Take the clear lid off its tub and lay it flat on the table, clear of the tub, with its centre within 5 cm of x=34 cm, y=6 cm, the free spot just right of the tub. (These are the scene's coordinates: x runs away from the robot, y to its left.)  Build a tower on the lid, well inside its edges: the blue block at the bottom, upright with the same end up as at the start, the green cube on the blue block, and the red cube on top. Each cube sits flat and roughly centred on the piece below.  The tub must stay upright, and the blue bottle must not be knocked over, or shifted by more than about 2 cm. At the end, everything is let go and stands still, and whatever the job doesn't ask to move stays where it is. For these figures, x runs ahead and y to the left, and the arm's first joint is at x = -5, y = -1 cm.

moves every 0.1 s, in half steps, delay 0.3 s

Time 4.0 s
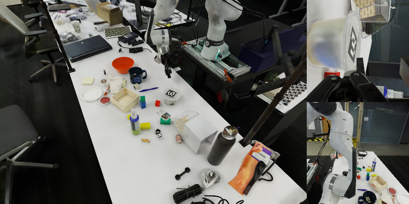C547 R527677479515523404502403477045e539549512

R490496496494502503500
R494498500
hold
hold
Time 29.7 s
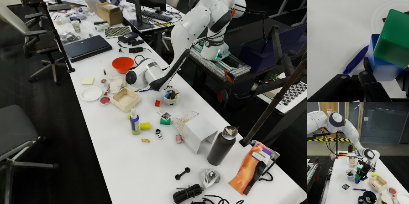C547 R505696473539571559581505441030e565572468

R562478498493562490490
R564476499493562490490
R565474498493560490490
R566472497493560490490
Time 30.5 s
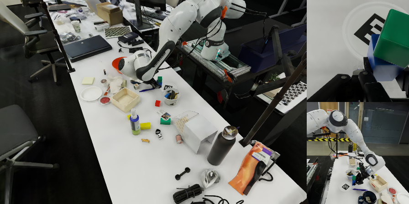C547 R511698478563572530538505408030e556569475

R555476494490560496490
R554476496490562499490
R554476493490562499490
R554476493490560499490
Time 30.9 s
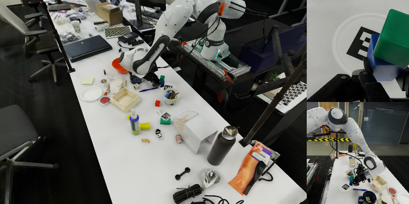C547 R516698481570571511512504401030e554565479

R552474491490560499490
R551474493490560499490
R549474491492560500490
R546474492492558500490
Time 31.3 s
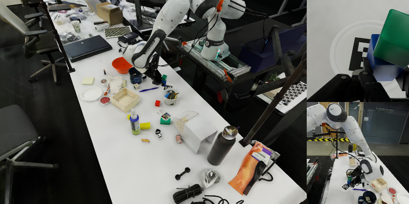C547 R519699483569571491484504401030e552560482

R542480487492550500490
R539486485492542500490
R532498481492530500490
R525504477492520500490
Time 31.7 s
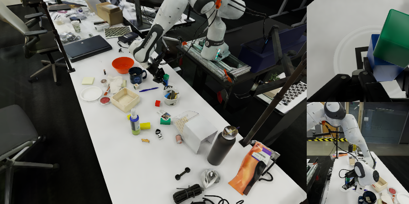C547 R523700486564572473459503409030e551557486

R520506475492512500490
R516506474492508500490
R513506477492506500490
R512510481493506499490
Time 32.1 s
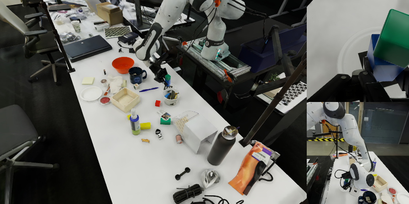C547 R525702487561572467450503414030e550556487

R509512481494506500490
R507514481493504502490
R505510480493504502490
R504506479492504500490
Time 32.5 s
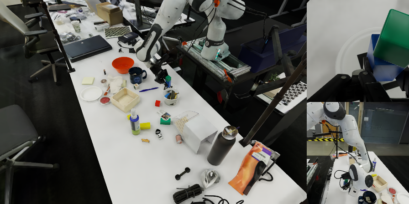C547 R526704486561571466449503414030e549556488

R504500479492504500490
R504500479492504500490
R504500479492504500490
R504500479492502500490
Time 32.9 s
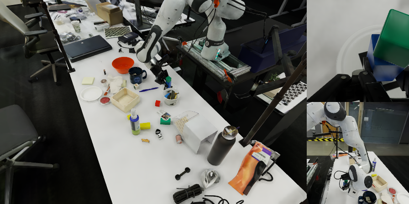C547 R526705486561571466448503415030e549557488

R504500479492502500490
R504500479492502500490
R504500479492502500490
R504500479493502502490
R501500487496502502490
R500498497499500501490
R500498497499500501522
R500498497499500501522
R500498497499500501522
R501498496499500499515
R503496494499500499506
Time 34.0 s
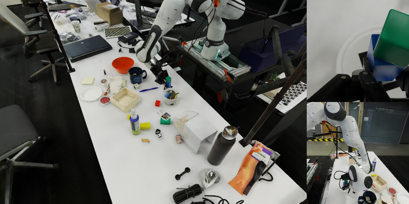C547 R526705486561572466448503415037e549557488

R503496494
R503496494
R503496494
R503496494
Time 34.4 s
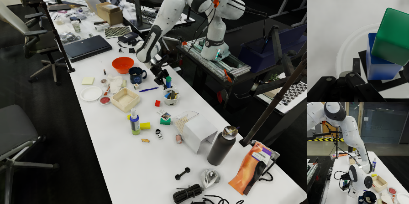C547 R526705486561572466448503415052e549557488

R504496496
R503496497
R503496497
R487488507
R472482518
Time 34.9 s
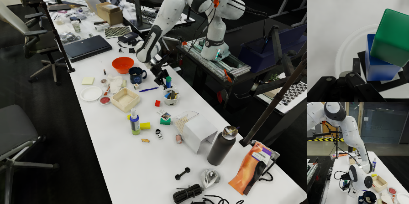C547 R526705486561572466448503415052e549557488

R451472528
R438464540
R430454528503496503500
R428448509504492507500
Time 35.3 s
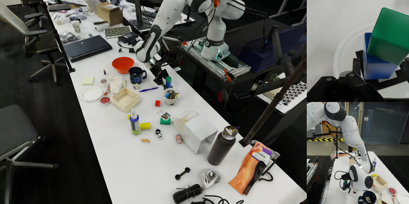C547 R524704486560572465448502415052e548557489

R437446476507486513500
R446444449509482514500
R454444435512480517500
R461454428512480519500
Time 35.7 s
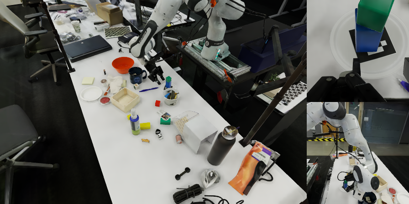C547 R512699488558574466449500414052e547556490

R465466426515480522500
R467474427515480522500
R475484454512486517500
R477492451512488517500
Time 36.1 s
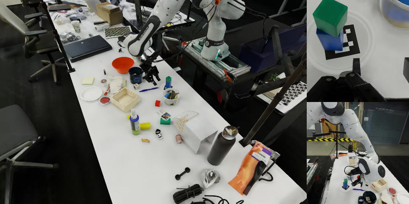C547 R506692475555579472457498410052e552552488

R479498447510488518500
R480502434510486518500
R484502447510488515500
R486504448510488515500
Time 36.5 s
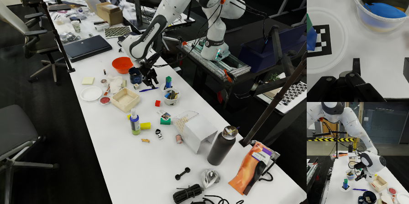C547 R503690464550584479464498407052e557551484

R484508455509490514500
R483510459509490514500
R482512464509492514500
R484514471509492511500
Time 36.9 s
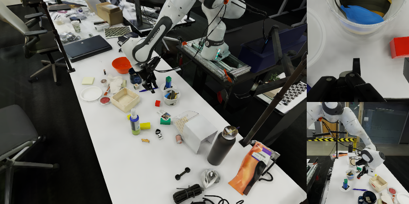C547 R503690454546587483468498405052e560551481

R484514482507494510500
R484514488509494508500
R484514491509496508500
R484512491509496508500
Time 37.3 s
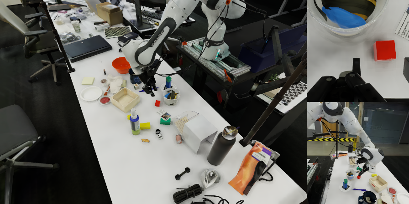C547 R502690448544589484471498404052e561552479

R486512489507494510500
R487512488507494510500
R487512490507494510500
R487512496507496507500
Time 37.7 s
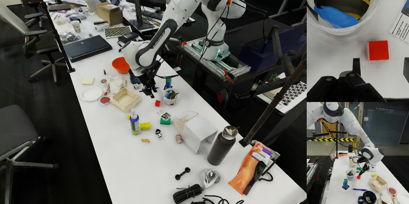C547 R501690445543589486472498404052e562553478

R487510502507496507500
R489510506507498507500
R487510507507498507500
R489508506506498505500
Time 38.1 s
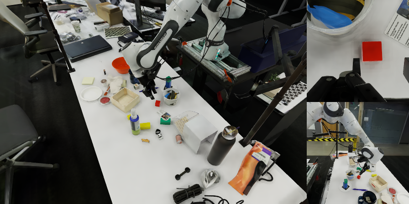C547 R501691443542590487473498404052e562553478

R490508507506498505500
R493508504504498504500
R494506503
R497504500
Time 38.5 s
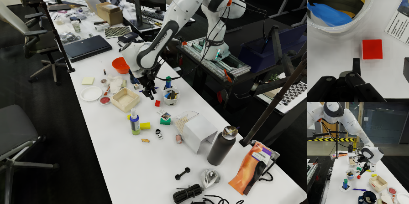C547 R501691444541590488474499404052e562554478

hold
hold
hold
hold
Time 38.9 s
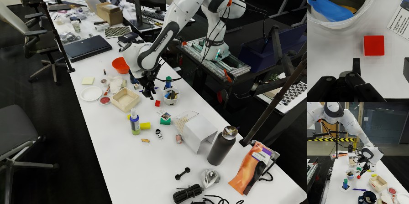C547 R500692444540591490474500403052e562555477

R508516500
R516532498
R525552496
R531566496
R530564495
R525558494
R520546494494504500500
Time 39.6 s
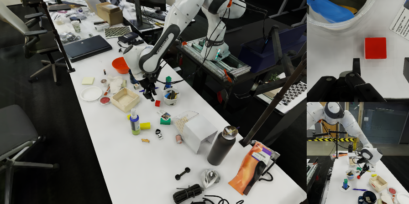C547 R503697444540591492476502403052e562557476

R515538492494504500500
R508524491493504499500
R504512493493502499500
R498504493493502499500
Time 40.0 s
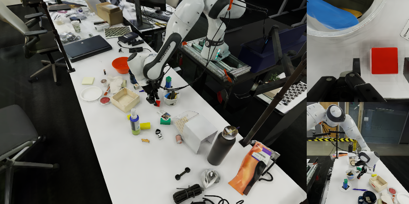C547 R506706444539592493475503403052e562561474

R497498492492502500500
R497498492492502500500
R498498493493502499500
R500498494493502499460
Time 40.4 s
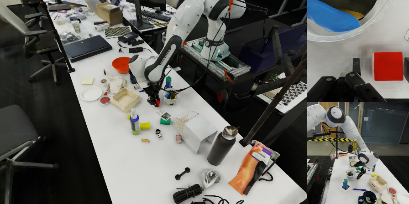C547 R507708444539592493475504403052e562562473

R500498497493500499460
R501498499496500499460
R503498500497500500461
R503498500500500500470
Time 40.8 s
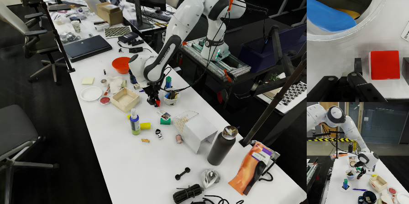C547 R507708443539591490474501404040e561562474

R504498498500500500471
R503498500500500500471
R503498500
R503498500
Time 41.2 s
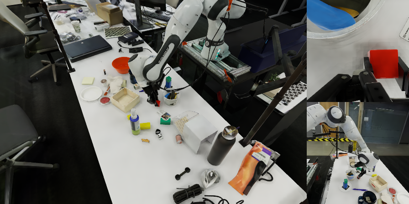C547 R507708442539591489474500403029e561561474

R503498500
hold
R494478503
R486458506
R474422516
R466388531
R488374563
R515368589505500494490
R544390602504500493490
R563414603504500493490
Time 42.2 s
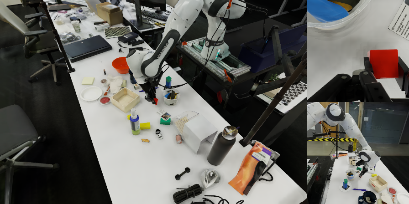C547 R501698443537592488474497403029e562555477

R572432598504498493490
R575448595504496496490
R572458595506496497490
R564464587
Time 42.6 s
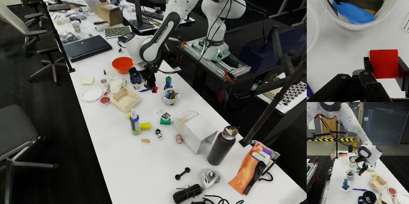C547 R504685456538591487473498404029e565543484

R562468589
R562470589
R558474585
R556476580
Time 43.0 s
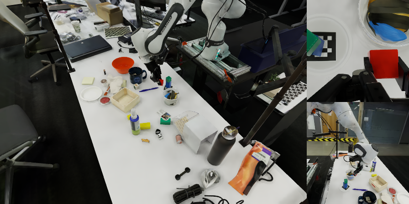C547 R513681467540591488473499404029e569535490

R550478572
R543480565
R531482549
R522494538
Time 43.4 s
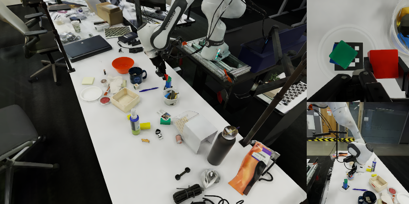C547 R521679478540591488473500404029e572529495

R514504529
R508508524
R502510518
R496512513
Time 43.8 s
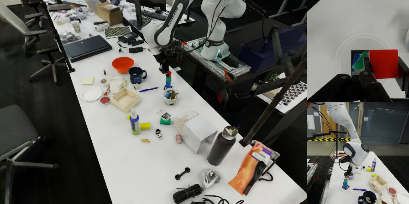C547 R526679483540591488473499404029e573526498

R493514507
R492516506
R492520506
R490522507
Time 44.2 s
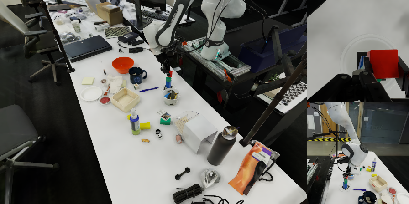C547 R527680485540591489475500403029e573526498

R489524509
R486524509
R486518509
R485514508
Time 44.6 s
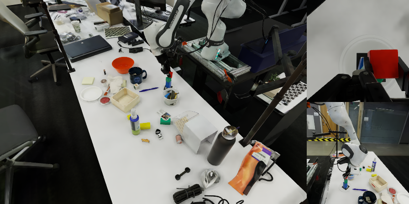C547 R528681484540591489475500403029e573526498

R485510505
R483508503
R483508503
R484508502
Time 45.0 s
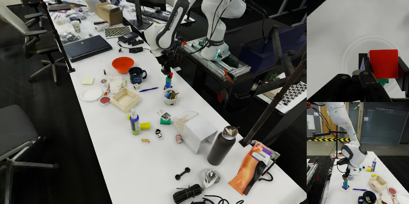C547 R528683485540591489475500403029e572527497

R487506502
R492504500
R496502499
hold
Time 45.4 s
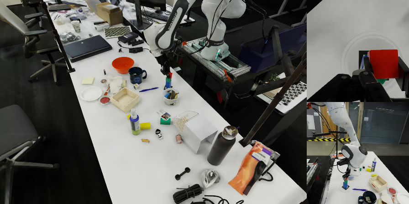C547 R527683485540591490474500403029e572528496

hold
R504498498
R504498498
R504498498
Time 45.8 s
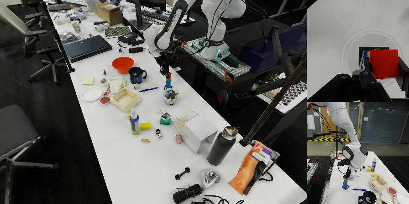C547 R526684485539591490474501403029e571529495

R503498500
R503498500
R503498500
R503498500
R503498500
R503498500
R503498500
R503498500
R503498500
R503498500
R503498500
R503498500500500500527
R503498500500500500527
R501498501500500500527
R501498501500500500519
R501498501500500500510
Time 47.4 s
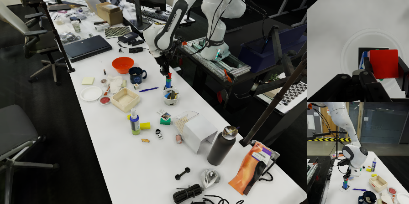C547 R526684485540591490474501403037e571529495

hold
hold
hold
hold
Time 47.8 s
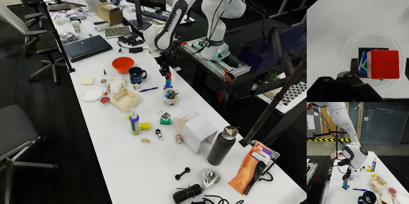C547 R526684485540591490474501403056e571529496

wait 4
R493484502
R487470505
R480452506
R476440508
R472424507
R469414507
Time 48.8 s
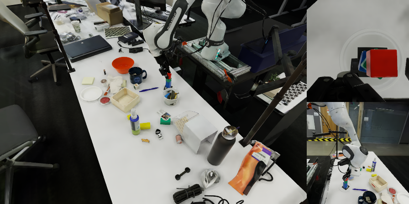C547 R525682486539591489475499403056e572527498

R472420504
R473430502
R482456499
R487476499506502500500
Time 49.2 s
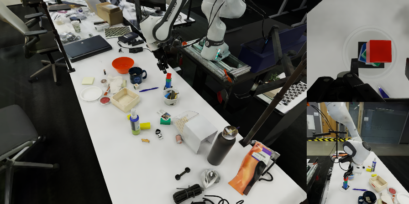C547 R521671487540591488475498403056e574522504

R492492500508502500500
R493500502508502500500
R493502504508500500500
R493502504508500500500
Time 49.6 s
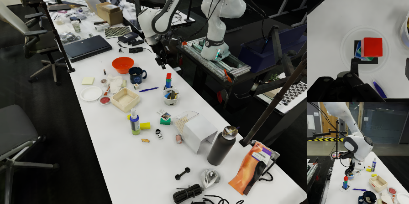C547 R520665487539591486475496403056e576519509

R493502502508500500500
R492502500506500500500
R492502500
R493504502
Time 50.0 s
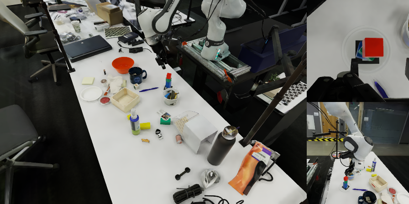C547 R520665487540591488474498403056e576519509

R496504504
R497504503
hold
hold
